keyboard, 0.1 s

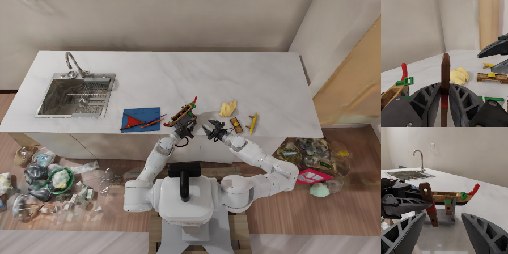R 78 1183 675, -70 18 69, 69 -4 72, 49. L 3 1206 702, 69 9 72, 70 17 -69, 9. Camera 1351, -2 88 48, 100 2 0

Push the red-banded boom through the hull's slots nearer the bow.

L> a2 f2 s1 i3 j3 x9
